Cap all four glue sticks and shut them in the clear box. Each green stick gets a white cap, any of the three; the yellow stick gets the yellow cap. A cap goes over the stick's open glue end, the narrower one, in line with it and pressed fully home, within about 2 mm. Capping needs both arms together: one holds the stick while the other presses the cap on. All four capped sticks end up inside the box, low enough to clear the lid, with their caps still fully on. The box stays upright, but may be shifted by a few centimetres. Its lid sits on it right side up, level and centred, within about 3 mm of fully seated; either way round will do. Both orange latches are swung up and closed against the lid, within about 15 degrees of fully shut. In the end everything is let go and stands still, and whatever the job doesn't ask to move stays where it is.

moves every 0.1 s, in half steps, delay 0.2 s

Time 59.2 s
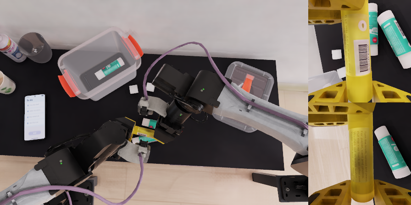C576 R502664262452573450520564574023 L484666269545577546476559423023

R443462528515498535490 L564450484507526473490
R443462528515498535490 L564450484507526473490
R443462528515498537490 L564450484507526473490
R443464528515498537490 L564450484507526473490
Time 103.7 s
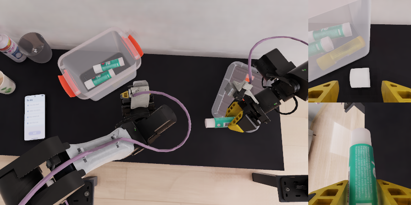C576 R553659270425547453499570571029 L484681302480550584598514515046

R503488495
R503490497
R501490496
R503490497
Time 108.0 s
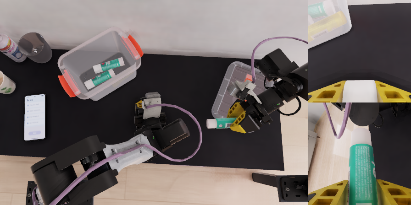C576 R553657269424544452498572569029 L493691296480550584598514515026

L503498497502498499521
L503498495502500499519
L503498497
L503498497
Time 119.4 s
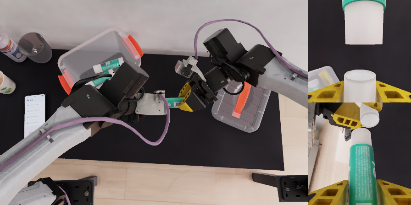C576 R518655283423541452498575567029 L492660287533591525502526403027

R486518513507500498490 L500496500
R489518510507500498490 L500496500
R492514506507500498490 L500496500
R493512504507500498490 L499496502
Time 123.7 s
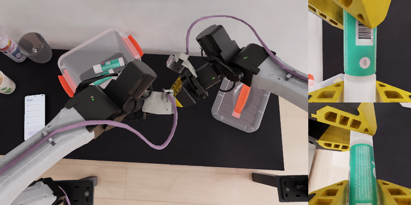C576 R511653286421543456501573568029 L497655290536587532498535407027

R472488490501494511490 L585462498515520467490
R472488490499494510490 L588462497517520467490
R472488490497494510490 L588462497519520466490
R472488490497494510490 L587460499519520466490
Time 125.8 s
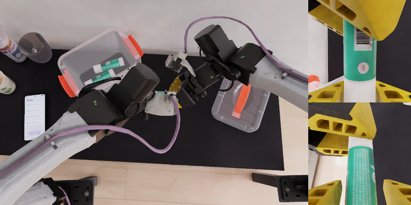C576 R511654287421541454502576565046 L498655290536585537498541409026

R545488518490504489500 L444504510493494496490
R556482523490506485500 L424496519485486494490
R545482516492504485500 L442494516485488494490
R545496508489506480500 L444494514481488493490
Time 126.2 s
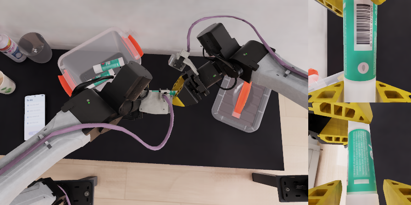C576 R514653288422542454505578563046 L493655292535586537501539408026

R545506504486510474500 L447488519477486492490
R545512504487510472500 L450482524478486490490
R546510506490512468500 L443482534475482491490
R549508511490516468500 L442494532469482494490
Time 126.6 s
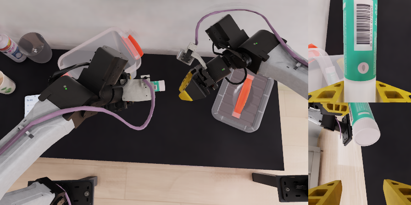C576 R519652290424546455513580559046 L482653297533588534512531406026

R547510510490516468500 L448504525466484495490
R549510509488518468500 L444508524466482497490
R552506508490518466500 L440510521466482497490
R548502507491518471500 L445510520468484496490
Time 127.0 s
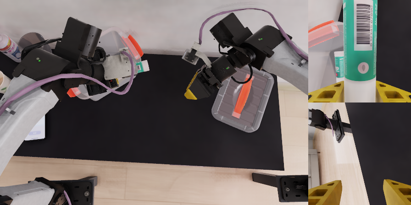C576 R524654291428554457526579555046 L472649305532590529526521406026

R550500507492520469500 L444528522466480495490
R552498506492522469500 L447544521466480497490
R549494503493520471500 L457550515468482498490
R551494501493520471500 L466568510468478498490
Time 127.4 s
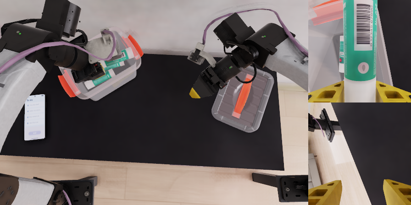C576 R529658293433562459541577549046 L461649312529593521538509408026

R554498500492522469500 L479580503468476496490
R554500498491522471500 L487580501470476496490
R556504499492522469500 L494592498476480496490
R556502499492524469500 L499602496485486496490
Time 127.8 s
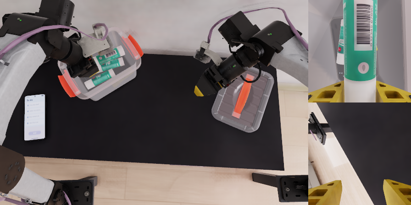C576 R533659294437569463553572544046 L455658315526596512547498412026

R554500498493524471500 L502602492489490495490
R561504498494526467500 L505596497491494495490
R566506501493530465500 L505590503495494495490
R570508502493534463500 L505578503497496495490
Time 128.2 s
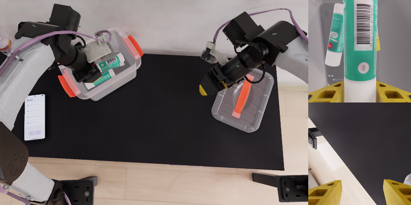C576 R539662295443575467566566537046 L454670314525597506553492415026

R574510503494536461500 L504570499497496495490
R574510503496536460500 L504558499497498495490
R572510503498538460500 L505550497495498495490
R574510503498538460500 L503542495495498495490
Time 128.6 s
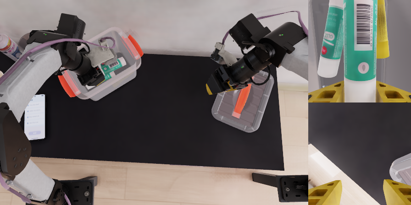C576 R546665296451583472579555525046 L454679315525597507554492416026

R576510504498540462500 L503534490493498496490
R575510508502542463500 L502530486491498495514
R575512506502542463500 L502526486491498495512
R573510507504542464500 L502528484491498495511
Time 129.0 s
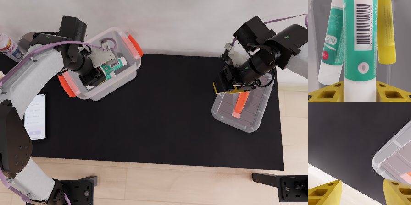C576 R554668297462590478590541512046 L455682316525596509554494416027

R572510509507542465500 L500528484490498497500
R572512509507542465500 L500512484490498497500
R572514509509542465500 L501496482488498497500
R570514510511542468500 L499466481488498497500
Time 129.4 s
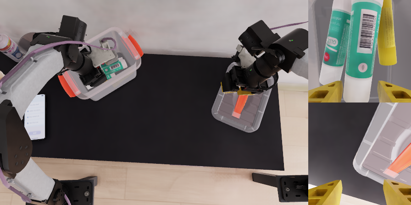C576 R562672298474595484596526495046 L455682316526596510554494416038

R568516510513542468500 L500438485490498497500
R556508509511534476500 L500442485493498496500
R549506509512532478500 L499432481493498496500
R545506510511530480500 L498430475490498497500
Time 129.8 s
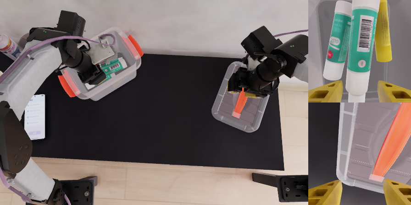C576 R569677299485598490597513480046 L455676317526596509554493416038

R544506506510528480500 L498426477490498497500
R542508505509526482500 L498434477493498496500
R538508504509522484500 L498446475490498497500
R537510502508518486500 L497458472490498497500
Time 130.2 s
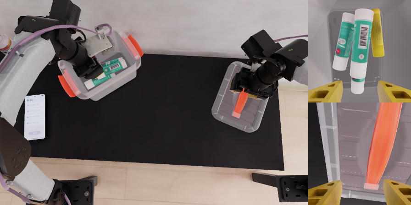C576 R572680300491599495595507469046 L455666318526596509554494416038

R533506501507516488500 L498466477490498497500
R531502502507514489500 L499476479490498497500
R527500501506512491500 L499478481493498496500
R525502500505510491500 L500480484493498496500
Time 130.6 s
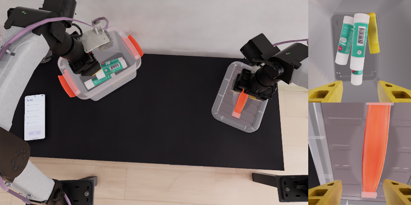C576 R575683300495600497593504463046 L455659317526596508554493416038

R525506498505508491500 L500482484493498496500
R525508498503508490500 L500478485495498497500
R526508497502506492500 L499482487495498497500
R524504496502506492500 L499490487495498497500
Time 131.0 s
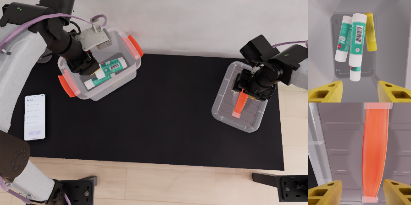C576 R575684301495600499592504462046 L455656316526596508554493416038

R524502494500506492500 L499494487495498497500
R524500494500506492500 L501498488495498497500
R524498494500506492500 L501498490495498497500
R524498494500506492500 L501498490495498497500
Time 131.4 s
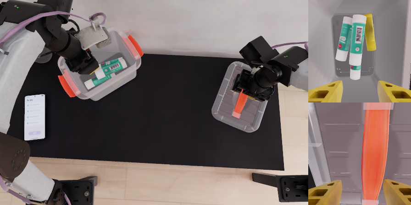C576 R575685301495600500592505462046 L455654316526596508554493416038

R526498495500506492500 L501498490495498497500
R527498493500506492500 L501498490495498497500
R527498493500506492500 L500500492495498497500
R525498492500506492500 L500500492
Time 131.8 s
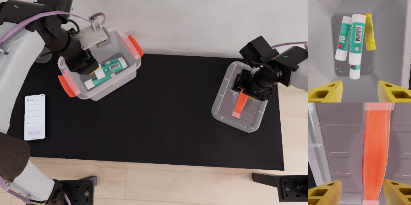C576 R575685301495600500592505462046 L455654316526596507554492416038

R524496494500506492500 L500500492
R524496494500506492500 L500500492
R524496494500506492500 L500500492
R524496494500506492500 L500500492
R524496494500506492500 L500502492495498497500
R522494494500506492500 L500502492
